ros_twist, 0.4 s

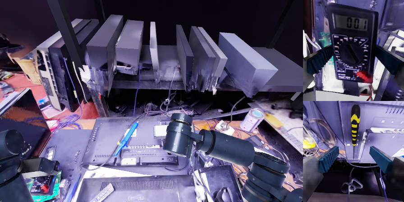R 548 -82 108, 41 1 -91, -5 100 -1, 63. L 374 444 100, 21 3 -98, 14 -99 0, 73. Base. Camera 151 -1 719, 73 1 -68, 0 -100 -1

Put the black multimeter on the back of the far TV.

right_twist: {linear: {x: 0.001, y: 0.001, z: 0.050}, angular: {x: 0.00, y: 0.00, z: 0.00}}
right_gripper: {position: 0.063}
left_twist: {linear: {x: 0.000, y: 0.000, z: 0.000}, angular: {x: 0.00, y: 0.00, z: 0.00}}
left_gripper: {position: 0.063}
cmd_vel: {linear: {x: 0.000, y: 0.000}, angular: {z: 0.000}}
